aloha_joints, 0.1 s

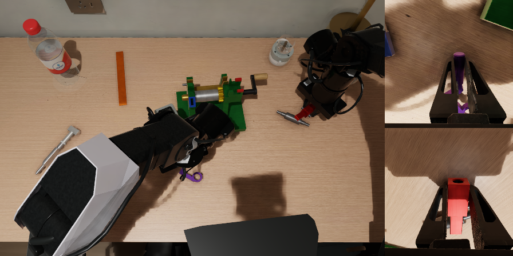R joints 9 124 -96 56 -2 70, 379 -279 16, -1 -2 -100, -88 -48 2, 22. L joints -50 122 -88 43 22 -66, 298 65 30, 28 9 -96, 30 -96 0, 11. Camera 100 56 683, 37 -4 -93, -12 -99 0
[-0.874, 2.135, -1.539, 0.745, 0.392, -1.144, 0.12, 0.163, 2.163, -1.673, 0.972, -0.038, 1.221, 0.24]

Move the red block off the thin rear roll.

[-0.890, 2.142, -1.530, 0.720, 0.399, -1.160, 0.00, 0.164, 2.162, -1.673, 0.972, -0.038, 1.221, 0.00]
